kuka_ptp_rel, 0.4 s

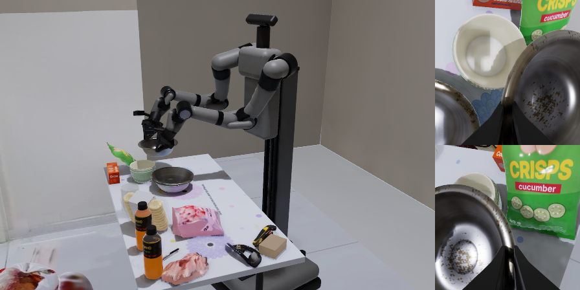R joints 19 30 28 -128 28 71 -31, 478 -315 151, 60 33 -73, 15 -94 -31, 8. L joints 10 -25 -27 -99 -5 81 -4, 501 -152 148, 29 -52 -81, -40 -83 39, 8. Torso joints 695. Base. Camera 1309 1483 828, -54 -77 -34, -82 57 0

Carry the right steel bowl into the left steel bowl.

R: PTP_REL {A1 0.00, A2 -7.14, A3 -4.77, A4 -3.76, A5 -1.67, A6 3.25, A7 7.50}
R: GRIP(0.0)
L: PTP_REL {A1 -5.45, A2 7.40, A3 3.53, A4 -2.96, A5 2.66, A6 2.48, A7 -6.40}
L: GRIP(0.0)
SET_base({forward 0.0, left 0.2, turn_left 0.13})
